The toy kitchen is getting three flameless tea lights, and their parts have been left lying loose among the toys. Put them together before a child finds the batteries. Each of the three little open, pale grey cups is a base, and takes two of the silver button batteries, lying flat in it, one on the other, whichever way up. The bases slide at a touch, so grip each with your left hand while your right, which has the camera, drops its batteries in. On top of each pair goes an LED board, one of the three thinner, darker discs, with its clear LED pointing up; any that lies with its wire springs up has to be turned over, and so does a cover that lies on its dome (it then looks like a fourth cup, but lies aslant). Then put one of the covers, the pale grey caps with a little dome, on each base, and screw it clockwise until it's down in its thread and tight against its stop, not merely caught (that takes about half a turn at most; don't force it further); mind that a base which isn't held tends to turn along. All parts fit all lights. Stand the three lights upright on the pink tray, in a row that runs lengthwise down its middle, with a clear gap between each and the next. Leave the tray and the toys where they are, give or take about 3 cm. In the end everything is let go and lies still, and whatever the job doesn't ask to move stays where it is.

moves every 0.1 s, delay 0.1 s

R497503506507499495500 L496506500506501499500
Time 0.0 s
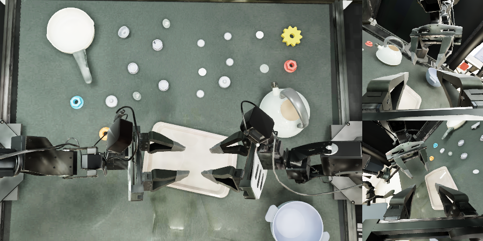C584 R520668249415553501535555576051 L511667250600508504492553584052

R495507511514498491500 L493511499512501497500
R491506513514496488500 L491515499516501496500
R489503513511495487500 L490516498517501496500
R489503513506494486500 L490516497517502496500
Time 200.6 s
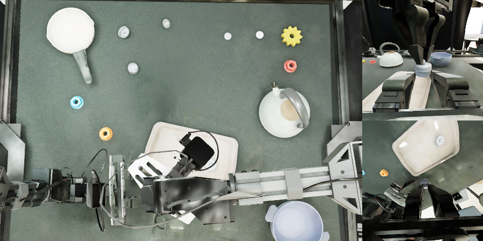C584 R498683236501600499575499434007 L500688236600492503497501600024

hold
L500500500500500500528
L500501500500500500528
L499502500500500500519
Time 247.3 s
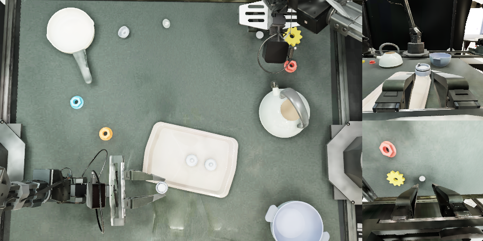C584 R559704334498600503400498499035 L500688235600492502498501600024

R510514496497500497500
R510514496497500497500
R507510497497500498500
R504505499
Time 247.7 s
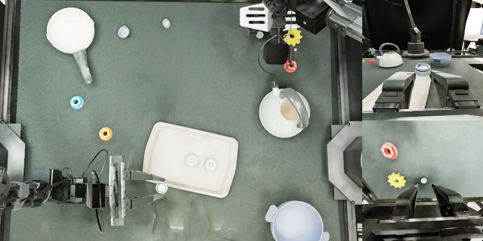C584 R560706333500600501400500499035 L500688235600492502498501600024

R503503499
R501501499
hold
hold
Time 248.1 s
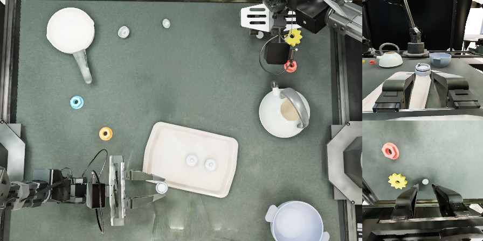C584 R561707333500600500400500499035 L500688235600492502498501600024

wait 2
R499506501
R498511502
R498514502
R500513501
R500508501
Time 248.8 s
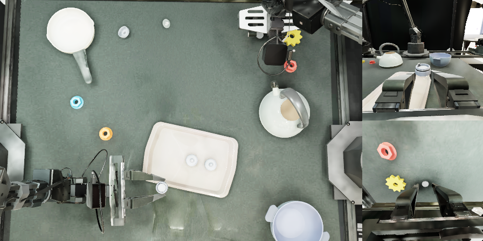C584 R561711333501600500400501499035 L500688235600492502498501600024

R500503501
R500503500501500500465
R501503501501500500465
R501503500500500499478
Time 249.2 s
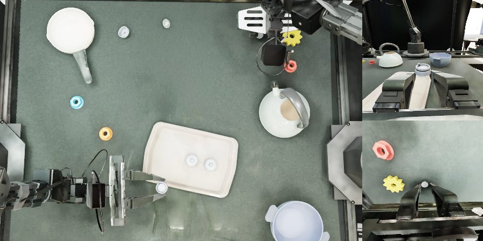C584 R560711333499600501400499499020 L500688235600492502498501600024

R502503499500500499483
R502503499500500499483
R501503499500500499482
R500484498
R499466496
R491461486
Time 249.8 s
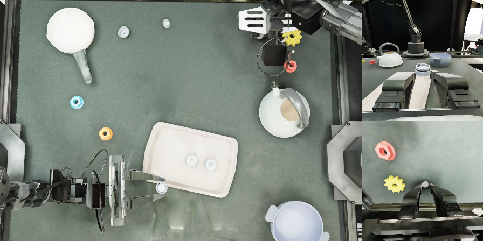C584 R561710332501600499400501499018 L500688235600492502498501600024

R481462480
R473468473502499502490
R472474469
R473478467
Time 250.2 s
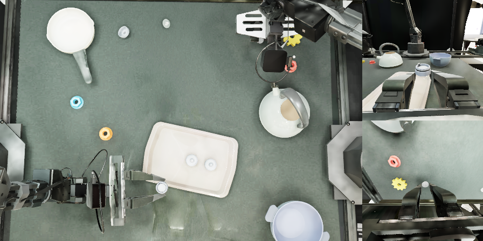C584 R557701325502600499400502499018 L500688235600492502498501600024

R474481466
R482486476
R482486475
R480485472
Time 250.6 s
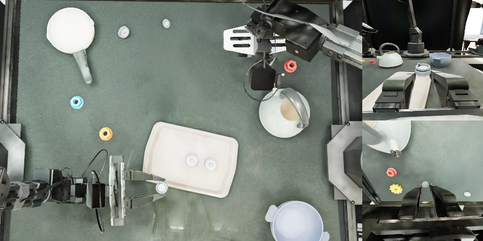C584 R549696315502600500400502499018 L500688235600492502498501600024

R476483466
R481486474
R481485475
R478483474
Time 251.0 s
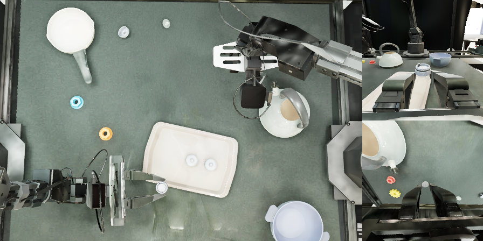C584 R544694305503600499400503498018 L500688235600492502498501600024

R473481467
R477483475502499503490
R477483476502499503490
R476481475502500503490
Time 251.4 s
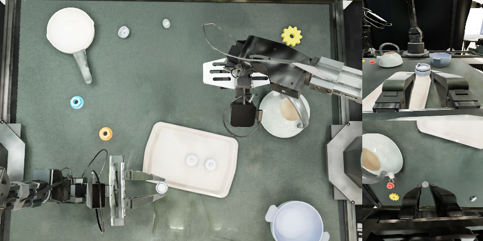C584 R538691296503600499400503499018 L500688235600492502498501600024

R473479468
R478483475501499503490
R478485475
R477484473
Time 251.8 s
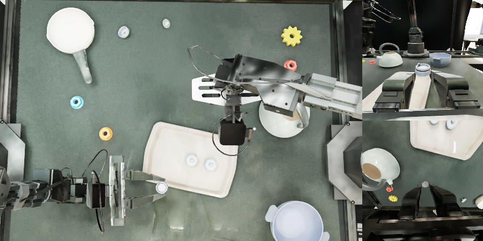C584 R532687287502600500400502498018 L500688235600492502498501600024

R473483466
R478487473
R479487474
R477486472
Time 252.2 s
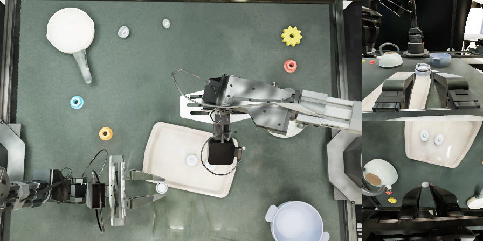C584 R526684278502600501400502499018 L500688235600492502498501600024

R474484466
R479487472
R479487472
R477486471
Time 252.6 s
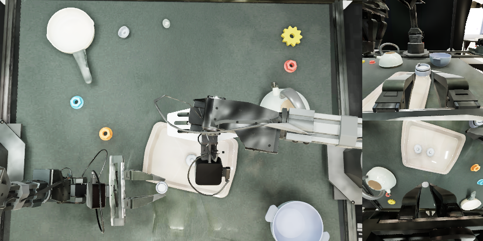C584 R520681269502600501400502499018 L500688235600492502498501600024

R474483465
R480487472
R480486471
R478484470
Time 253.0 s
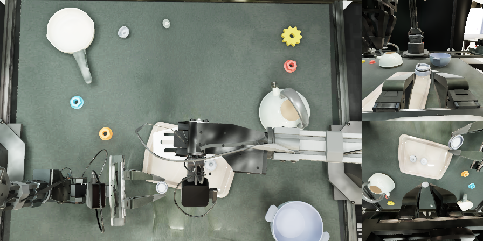C584 R514678260502600501400502499018 L500688235600492502498501600024

R474482464
R481486471
R481485471
R478484469
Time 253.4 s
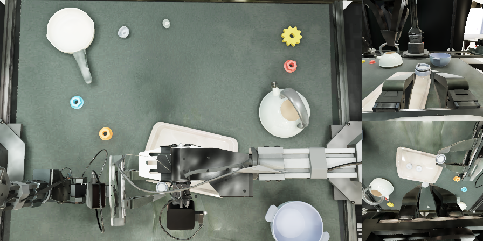C584 R508676251502600501400502499018 L500688235600492502498501600024

R475482465
R482484470
R485493474
R485500478
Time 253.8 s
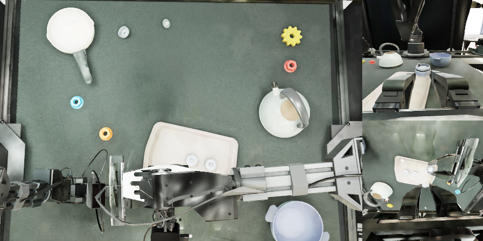C584 R502673242503600501400503499018 L500688235600492502498501600024

R486503479
R489498483
R493498487
R495501492
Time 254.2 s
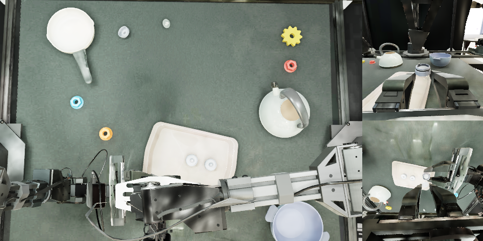C584 R499676237503600502400503499018 L500688235600492502498501600024

R497502495
R498504495
R499503495
R499502495
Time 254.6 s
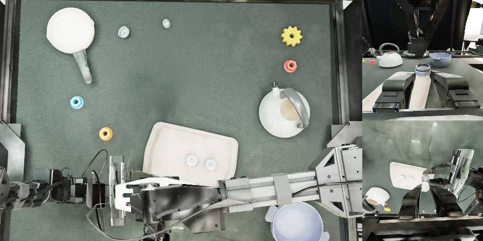C584 R498679237502600501400502499018 L500688235600492502498501600024

R498502495
R498501495
R499499495
R499497495
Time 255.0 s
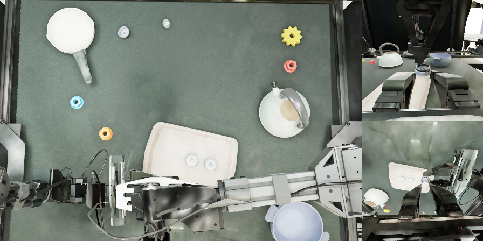C584 R498682237502600501400502499018 L500688235600492502498501600024

R499495495
R498494495
R498494495
R499495495
R499495495
R499494496
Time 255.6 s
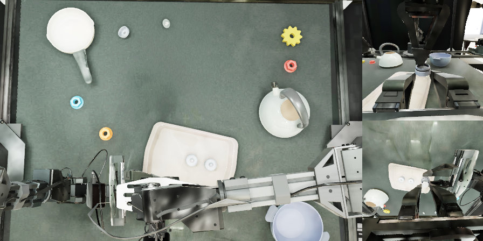C584 R498682237502600501400502499018 L500688235600492502498501600024

R499495498
R499495500
R499495500
R499495501
R499495501
R499497500
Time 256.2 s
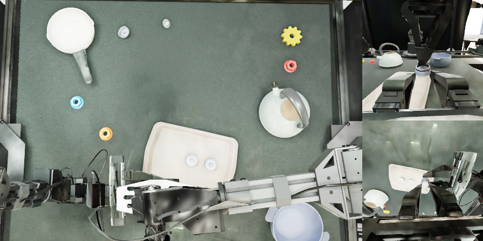C584 R498682236501600501400501499018 L500688235600492502498501600024

hold
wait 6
R500500500500500499514
R500500500500500500509
R501501500500500499507
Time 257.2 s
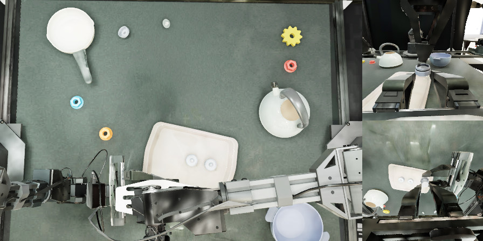C584 R498680236500600501400500499023 L500688235600492502498501600024

R501502501
R501502500
R500502500
R500487505500501500500
R500471509500503500500
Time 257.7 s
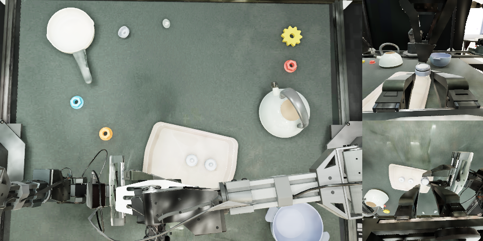C584 R498680236500600501400500499026 L500688235600492502498501600024

R500478523499510500500
R500492537498518500500
R500500534498515500500
R501503535498515501500
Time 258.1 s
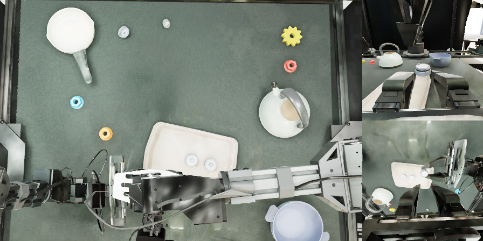C584 R498674242501600499401501511026 L500688235600492502498501600024

R502508535498517500500
R502507529498515501500
R503509535498516500500
R502510538498517501500
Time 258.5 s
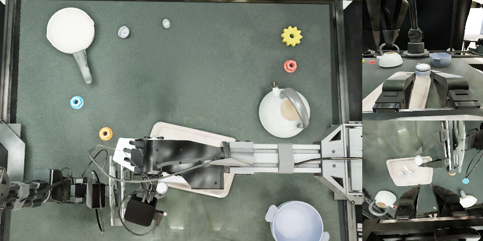C584 R498676253499600497404500529026 L500688235600492502498501600024

R503508533498515500500
R502508535498516501500
R503509537498517501500
R503509531498515501500
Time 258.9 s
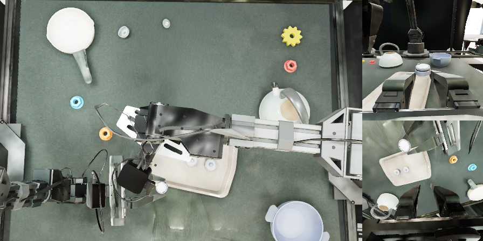C584 R498679264497600495412500547026 L500688235600492502498501600024

R503509534498516501505
R503511537498517501505
R503510532498515500500
R503513535498516500500
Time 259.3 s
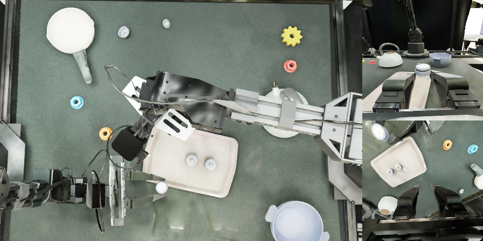C584 R498681275493600494422499563030 L500688235600492502498501600024

R502516537497518500500
R502516531498514500500
R502516536498516501500
R500515537498517501500
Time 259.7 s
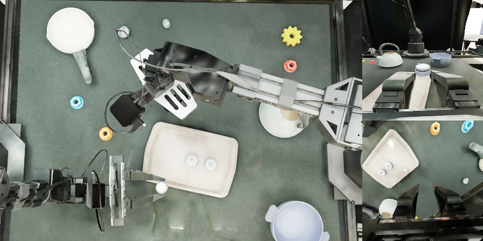C584 R499683286491599493436499577030 L500688235600492502498501600024

R501514532498515501500
R501514535499516501500
R500514538499518502500
R500514532499515501500
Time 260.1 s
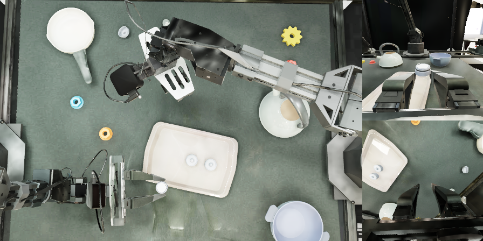C584 R499687297488599494452499588030 L500688235600492502498501600024

R500513536499516502505
R500514539499517502505
R500513533499514502500
R501513536499516502500
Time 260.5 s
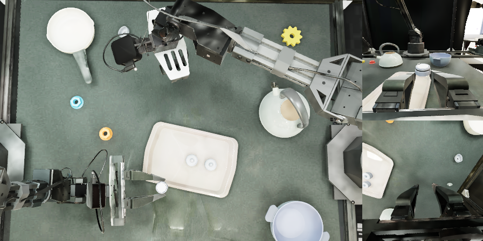C584 R499690308484599495469499595034 L500688235600492502498501600024

R501513538499518502500
R501512533499515502500
R501513536500515502500
R500513539500517502500
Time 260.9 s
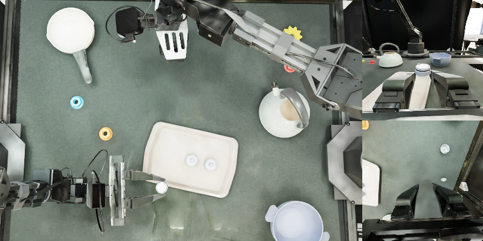C584 R499693319481598498488500599035 L500688235600492502498501600024

R500511534500515502500
R502512534500515502500
R502512531501514502500
R502512529501513501500
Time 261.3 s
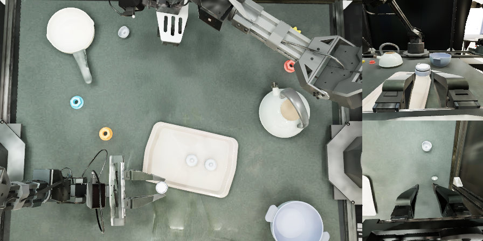C584 R499696330478598501507500600035 L500688235600492502498501600024

R501509524501510501500
R502511517500506501500
R501513511500503500500
R501515508
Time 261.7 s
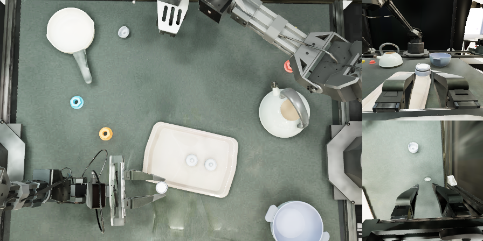C584 R499698336477597504517500599035 L500688235600492502498501600024

R501514507501502500500
R502513508
R504515508
R506517508500502499500
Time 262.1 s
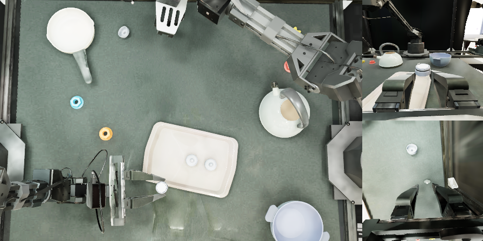C584 R497700336476597505517499598035 L500688235600492502498501600024

R506516507
R507514507
R508511508499502498500
R508510508499502498500
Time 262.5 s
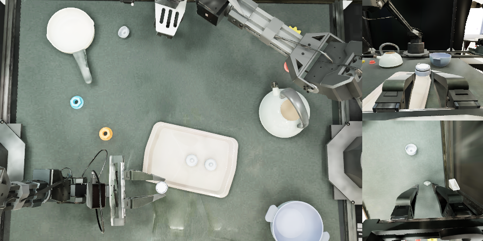C584 R497703337476597505518499598035 L500688235600492502498501600024

R508508507
R506504508
R506504508
R505504508
R505503508
